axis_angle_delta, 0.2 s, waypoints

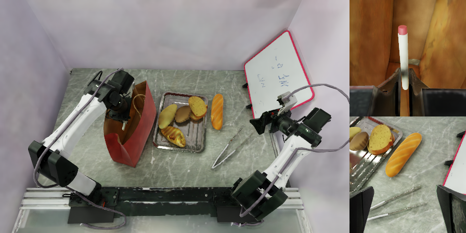R 268 -384 253, 83 43 -36, 45 -89 -1, 84. L 270 172 210, 33 -5 -94, -13 -99 1, 9. Camera -166 -12 971, 51 -3 -86, -1 -100 3

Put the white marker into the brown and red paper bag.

right position: 0.0 0.0 0.0; rotation: -0.36 -0.79 0.50 0.1; gripper: 8.5
left position: -1.4 -1.4 -3.7; rotation: -0.65 0.71 -0.26 11.3; gripper: 0.3
